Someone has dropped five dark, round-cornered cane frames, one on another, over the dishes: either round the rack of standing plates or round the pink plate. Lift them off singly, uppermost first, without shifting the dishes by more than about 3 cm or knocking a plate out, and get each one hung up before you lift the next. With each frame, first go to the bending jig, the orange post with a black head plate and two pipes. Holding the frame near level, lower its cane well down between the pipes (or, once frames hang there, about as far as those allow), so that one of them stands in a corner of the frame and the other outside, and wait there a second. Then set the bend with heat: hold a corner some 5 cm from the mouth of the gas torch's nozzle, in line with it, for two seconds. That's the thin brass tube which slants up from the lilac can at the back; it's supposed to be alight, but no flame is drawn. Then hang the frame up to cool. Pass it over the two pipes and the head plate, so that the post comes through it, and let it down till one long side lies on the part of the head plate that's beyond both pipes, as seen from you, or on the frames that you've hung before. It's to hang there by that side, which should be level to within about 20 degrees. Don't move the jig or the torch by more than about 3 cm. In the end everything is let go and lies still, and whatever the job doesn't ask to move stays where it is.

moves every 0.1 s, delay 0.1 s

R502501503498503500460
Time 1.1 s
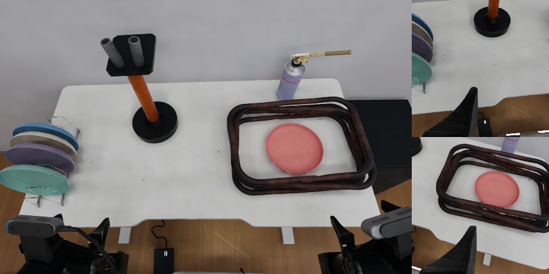C562 R570635276487565575596488527100 L426637274507566574600499492100

R504502505495505499460
R509505511489511499460
R513506516485515499475
R516506520482517501487
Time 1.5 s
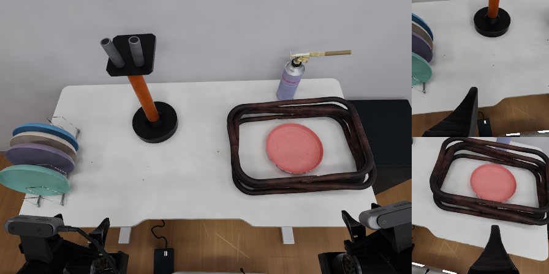C562 R572637277493571570597489520050 L426637274507566574600499492100

R518506523480517503500
R520507525478516506500
R522508526478515508500
R526510529478512511500
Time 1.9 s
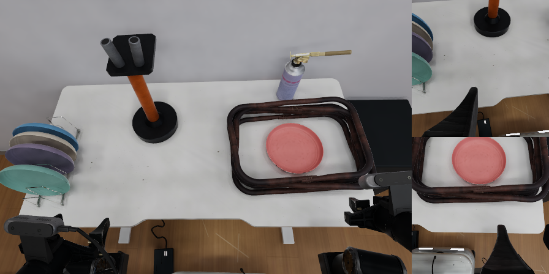C562 R578640283503587550600496502042 L426637274507566574600499492100

R527512532479510514500
R532514539482508516500
R536516544485506518500
R542520551491503518500
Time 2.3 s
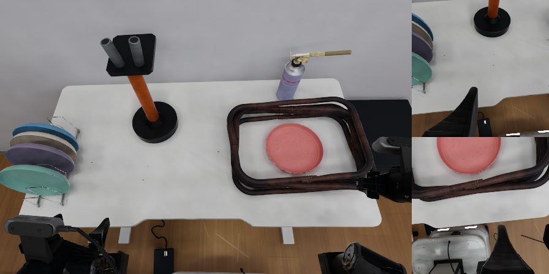C562 R587645293493596526599510489042 L426637274507566574600499492100

R547523555496502518500
R550527558501499516500
R553526561506498514500
R553527562511496510500
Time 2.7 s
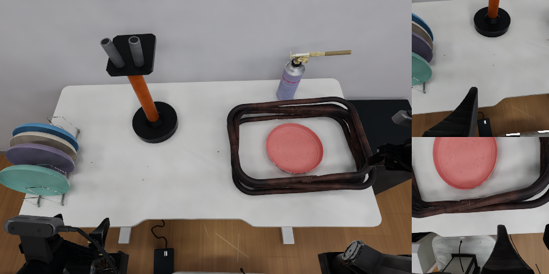C562 R603653311473595518595529486042 L426637274507566574600499492100

R554527562514495508500
R552526560517495504500
R550525557518495502500
R539519544515496500500
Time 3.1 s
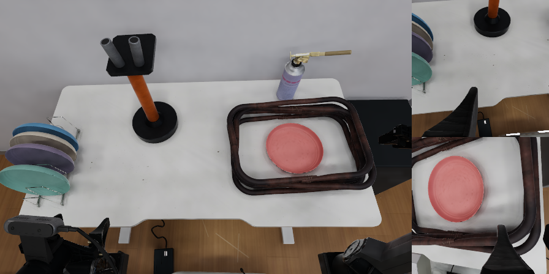C562 R620663331465589530592538495042 L426637274507566574600499492100

R530514533512496500500
R517507518507498500500
R509502509504499500500
R504500503
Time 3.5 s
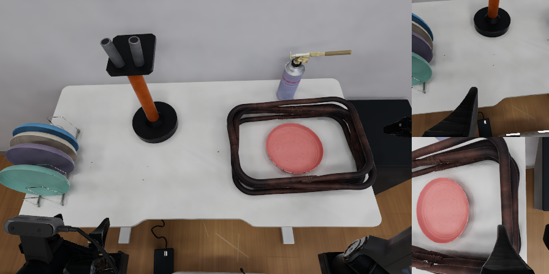C562 R628668340463585538592539502042 L426637274507566574600499492100

R503499502
R502500502
R502500502
R502500501
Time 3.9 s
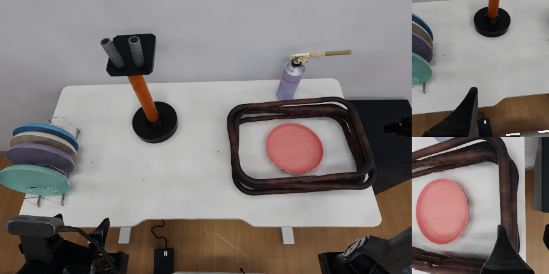C562 R629668341464585538592538503042 L426637274507566574600499492100

hold
hold
hold
hold
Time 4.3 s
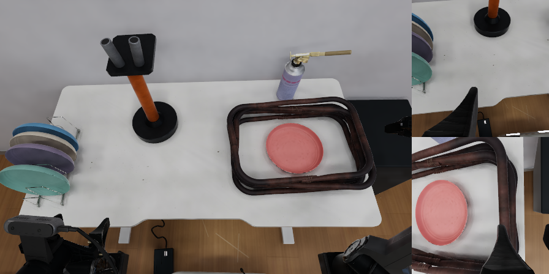C562 R629668341463584539592539503042 L426637274507566574600499492100

hold
R497505503
R495511506
R490523513
R485534518
R481540520
R479542519
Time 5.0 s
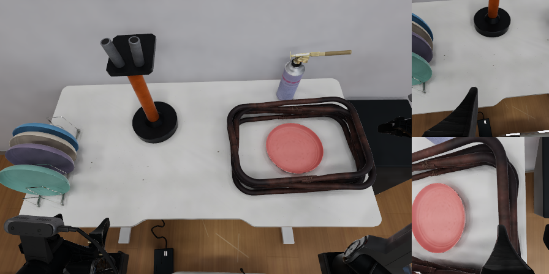C562 R628675345464584540592538503042 L426637274507566574600499492100

R482536515
R486529511
R489523508
R490519506
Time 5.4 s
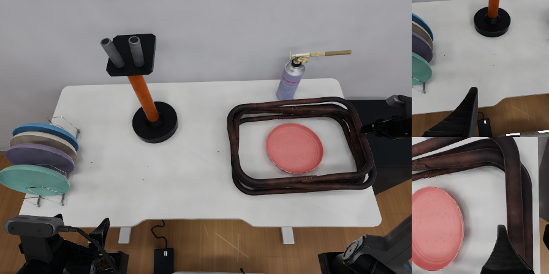C562 R622685351463584540592539503042 L426637274507566574600499492100

R491515504
R492511502
R494508500499500500460
R495505499499500500460
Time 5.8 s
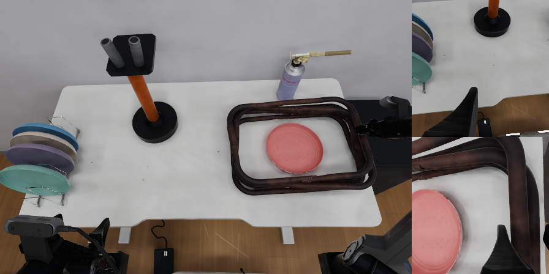C562 R621689352464584540592538503035 L426637274507566574600499492100

R495504498499500500472
R496505498499500500483
R496505497499500500483
R496504497499500500483
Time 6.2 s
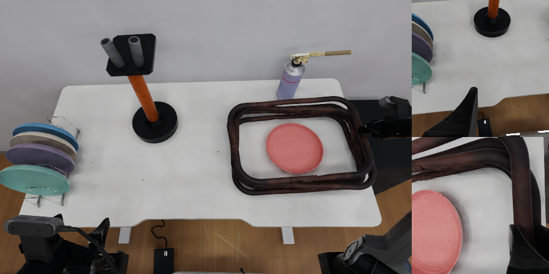C562 R621689353463584540592539503018 L426637274507566574600499492100

R497504497
R498504497
R498503497
R499503497
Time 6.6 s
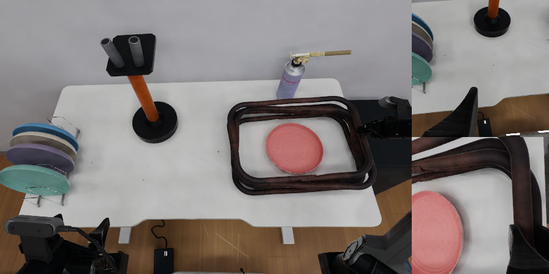C562 R620689353464584541592539502018 L426637274507566574600499492100

R498500498
R499497498
R498485498
R498474498500500501490
R494457494
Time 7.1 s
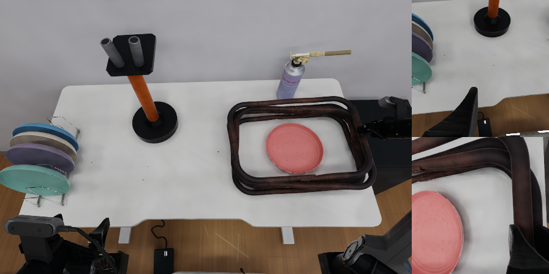C562 R620689352464585540592538501018 L426637274507566574600499492100

R490441493503499502490
R482429486505501503490
R475424480506503505490
R473427476507504505490
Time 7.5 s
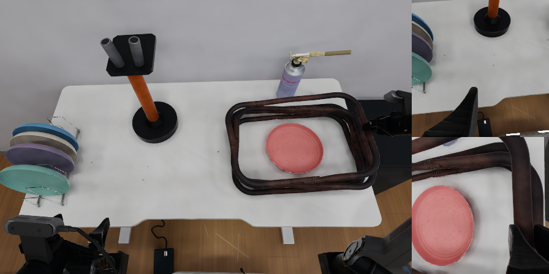C562 R617675348466585540593535504018 L426637274507566574600499492100

R473431475507504505490
R478444480507503505490
R483454486506503505490
R489469494504503505490
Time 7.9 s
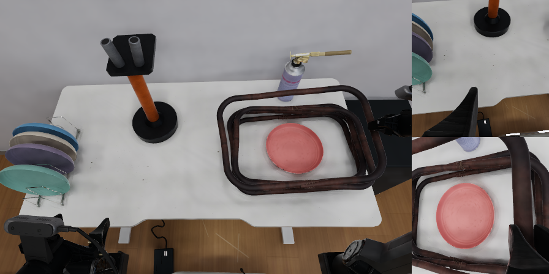C562 R610659340467583545594535505018 L426637274507566574600499492100

R493477500503503505490
R495482503503503505490
R496483503503503505490
R496483503503503505490
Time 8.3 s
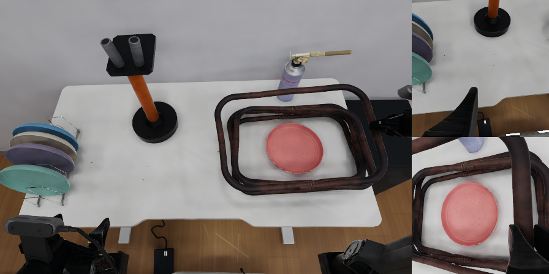C562 R609656338467582546593535505018 L426637274507566574600499492100

R496483503503503505490
R497485504502502504490
R498490503502501502490
R500493503
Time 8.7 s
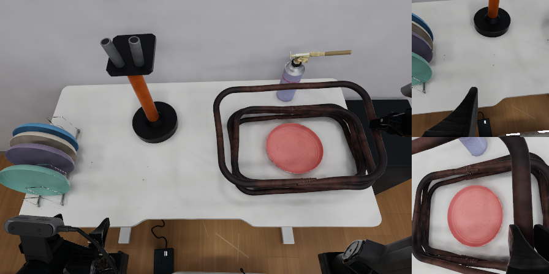C562 R608653338464581547592539503018 L426637274507566574600499492100

R502496502
R502498501
hold
hold
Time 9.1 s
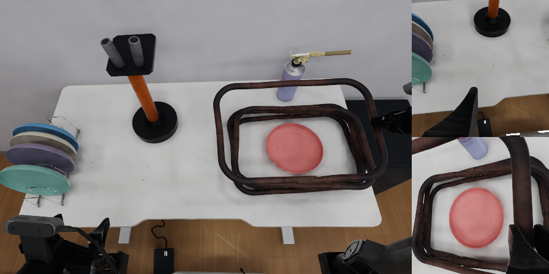C562 R608652339464580548592539503018 L426637274507566574600499492100

hold
R495494499
R489487497500501499490
R475474492501502498490
R463465487500503498490
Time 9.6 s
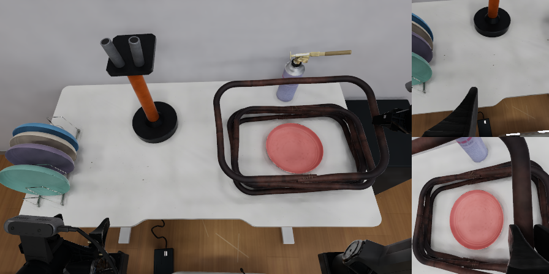C562 R607648339466579551593538503018 L426637274507566574600499492100

R451460484500503499490
R446459483501503499490
R443460483501503500490
R442461485502502501490
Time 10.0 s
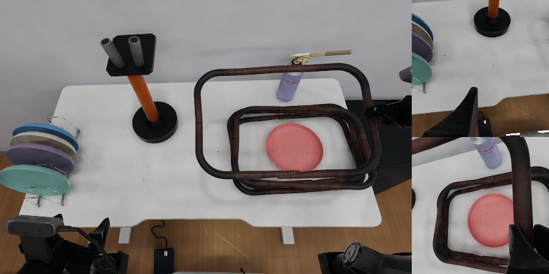C562 R592632335470578555594535502018 L426637274507566574600499492100

R441463487502501503490
R441465489502500504490
R442467496501499505490
R443467503500499506490
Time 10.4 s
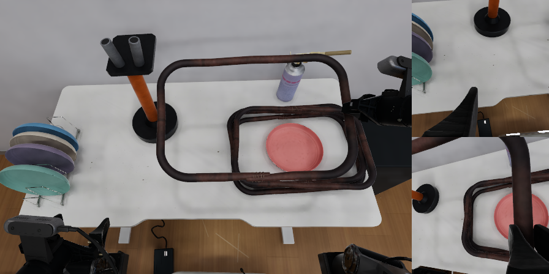C562 R571620330465576555592538505018 L426637274507566574600499492100

R449470518500501505490
R454472529501502504490
R464479543501503502490
R473484554502504501490
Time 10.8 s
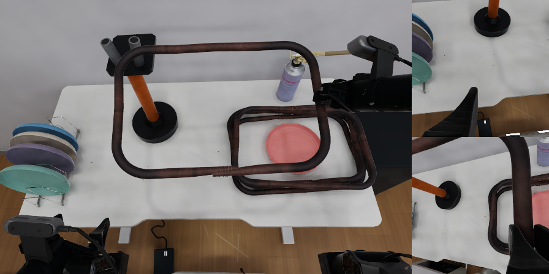C562 R553610333459576551590543507018 L426637274507566574600499492100

R484487561504504500490
R492489563505504500490
R497494556505503500490
R499498549504502499490
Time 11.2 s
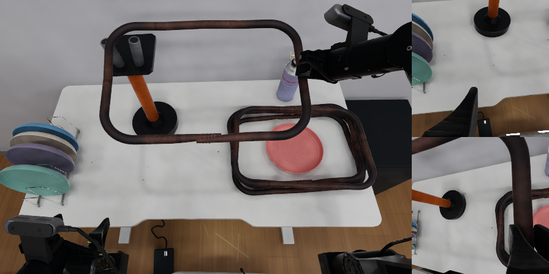C562 R547608349460576551590544506018 L426637274507566574600499492100

R500505534502502498490
R501510523501502497490
R502516513500503497490
R501519508500502497490
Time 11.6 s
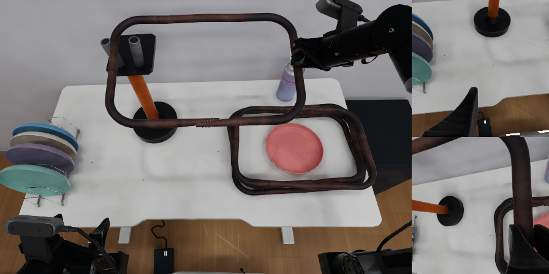C562 R547611357461578549590542504018 L426637274507566574600499492100

R500523506500502497490
R499525505500502498490
R500523507501502498490
R500521508502502498490
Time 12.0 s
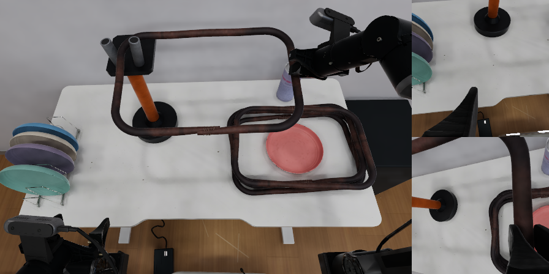C562 R547618355463582545591541501018 L426637274507566574600499492100

R500514509503502498490
R500510509504501498490
R500505510504501499490
R500502510505501499490
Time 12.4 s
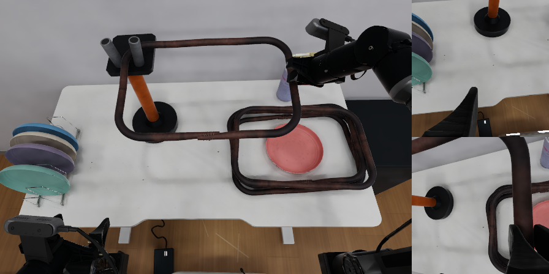C562 R547623355464583543592540500018 L426637274507566574600499492100

R500500510505501499490
R500500511505501499490
R500500511505501499490
R500499510505501499490
R500500509504501499490
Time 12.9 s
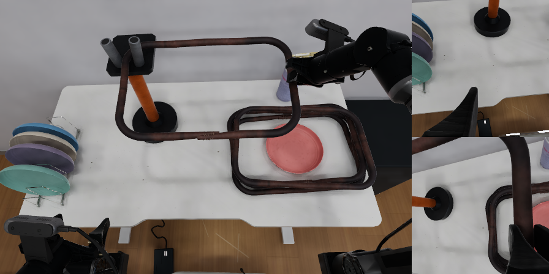C562 R547624355464583544592540500018 L426637274507566574600499492100

R500500506503501499490
R500500503
hold
hold
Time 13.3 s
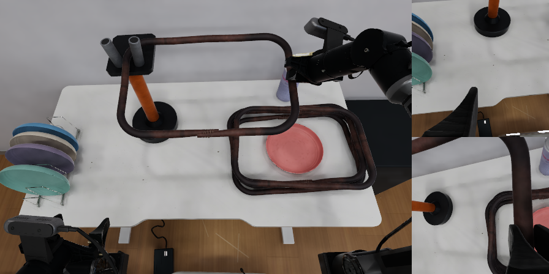C562 R547624357465581547592539500018 L426637274507566574600499492100

hold
hold
hold
R500495501
R500491502501500501490
